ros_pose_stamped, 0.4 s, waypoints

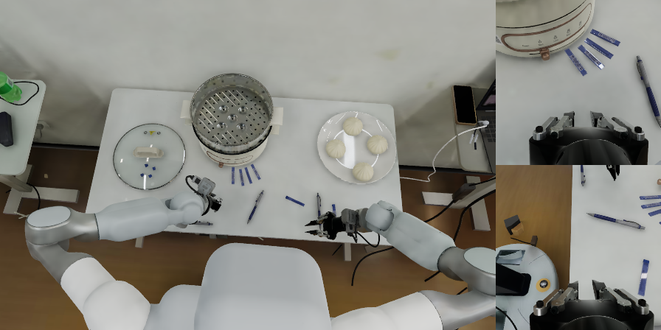R 334 -220 64, 0 64 -77, 100 1 0, 21. L 426 112 49, 38 -21 -90, -49 -87 -1, 26. Camera 59 -9 1381, 35 1 -93, 7 -100 1
right_pose: {position: {x: 0.3344, y: -0.2204, z: 0.0636}, orientation: {x: -0.661, y: -0.668, z: -0.242, w: 0.242}}
right_gripper: {position: 0.0214}
left_pose: {position: {x: 0.4262, y: 0.1123, z: 0.0488}, orientation: {x: 0.943, y: -0.249, z: 0.214, w: 0.052}}
left_gripper: {position: 0.0261}

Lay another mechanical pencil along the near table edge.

right_pose: {position: {x: 0.3309, y: -0.2261, z: 0.0618}, orientation: {x: -0.662, y: -0.667, z: -0.242, w: 0.242}}
right_gripper: {position: 0.0236}
left_pose: {position: {x: 0.3906, y: -0.0162, z: 0.0438}, orientation: {x: 0.960, y: -0.173, z: 0.217, w: 0.038}}
left_gripper: {position: 0.0274}
